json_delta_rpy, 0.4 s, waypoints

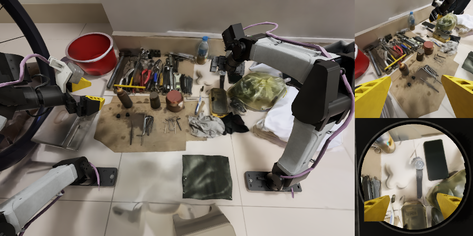R 485 -207 120, 49 -3 -87, -12 -99 -3, 93. L 248 297 245, 58 -59 -57, -71 -70 0, 94. Camera -33 3 613, 46 2 -89, 3 -100 -1

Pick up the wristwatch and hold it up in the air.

{"right": {"position": {"x": 4.9, "y": -14.3, "z": -23.3}, "rotation": {"roll": -2.4, "pitch": 0.7, "yaw": -1.9}, "grip": 1.00}, "left": {"rotation": {"roll": -0.1, "pitch": 0.1, "yaw": -0.1}, "grip": 1.00}}
